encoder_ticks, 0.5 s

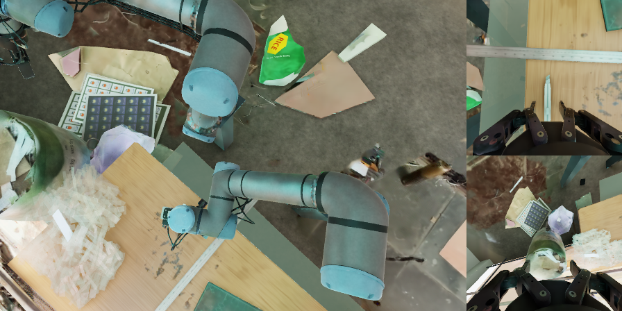R joints 22 -100 95 -102 -75 -45, 370 -709 1185, 35 -17 -92, 35 94 -4, 88. L joints 30 -65 107 -131 -90 29, 405 -92 809, 0 0 -100, 100 3 0, 57. Camera 285 -5 1968, -13 -11 -99, -65 76 0
2299,912,3127,889,1194,1535,88,2395,1304,3262,559,1024,2382,57

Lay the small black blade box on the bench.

2299,912,3127,889,1194,1535,87,2396,1266,3236,624,1024,2384,88
